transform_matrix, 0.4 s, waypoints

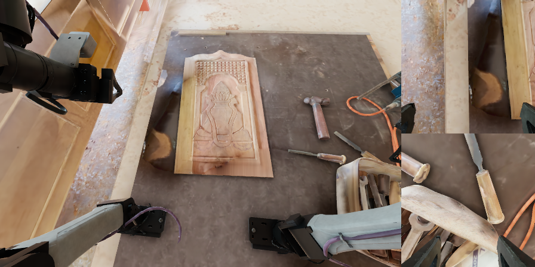R 236 -548 136, 6 -3 -100, 38 -92 5, 48. L 282 274 308, 48 0 -88, -1 -100 -1, 90. Camera 60 0 601, 40 7 -91, 9 -100 -4
right matrix: 0.923 0.381 0.056 0.236 0.383 -0.923 -0.028 -0.548 0.041 0.048 -0.998 0.136; gripper: 0.048
left matrix: 0.880 -0.011 0.475 0.282 -0.015 -1.000 0.005 0.274 0.475 -0.011 -0.880 0.308; gripper: 0.090

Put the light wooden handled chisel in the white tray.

right matrix: 0.780 0.589 -0.211 0.275 0.591 -0.805 -0.060 -0.560 -0.205 -0.078 -0.976 0.113; gripper: 0.049
